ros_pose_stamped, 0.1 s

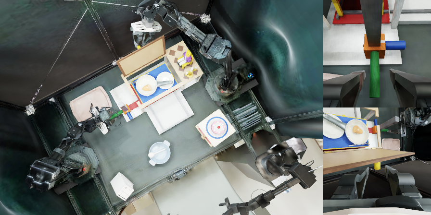R 336 -122 346, -18 56 -81, 7 83 55, 34. L 144 171 80, 2 -71 -71, -100 -1 -1, 35. Camera -109 9 1459, 12 -7 -99, -48 -88 0
right_pose: {position: {x: 0.3363, y: -0.1219, z: 0.3458}, orientation: {x: -0.009, y: -0.952, z: -0.292, w: 0.097}}
right_gripper: {position: 0.0337}
left_pose: {position: {x: 0.1442, y: 0.1712, z: 0.0799}, orientation: {x: 0.656, y: -0.650, z: 0.276, w: 0.266}}
left_gripper: {position: 0.0353}

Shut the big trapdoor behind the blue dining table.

right_pose: {position: {x: 0.3340, y: -0.1140, z: 0.3371}, orientation: {x: -0.003, y: -0.949, z: -0.299, w: 0.100}}
right_gripper: {position: 0.0341}
left_pose: {position: {x: 0.1442, y: 0.1713, z: 0.0798}, orientation: {x: 0.657, y: -0.650, z: 0.275, w: 0.266}}
left_gripper: {position: 0.0358}
